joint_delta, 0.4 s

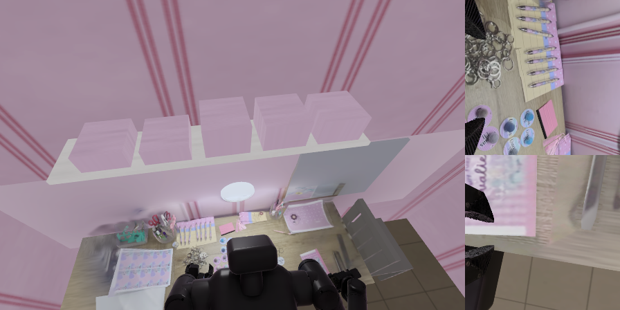R joints 36 -24 -32 -84 -108 43 -53, 78 -502 13, 0 1 -100, -98 -21 -1, 33. L joints 49 13 -1 -116 8 8 0, 255 231 104, 79 -12 -60, -14 -99 1, 95. Camera -112 60 1488, 66 -4 -75, -8 -100 -1

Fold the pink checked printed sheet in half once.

R505503497490497498495491
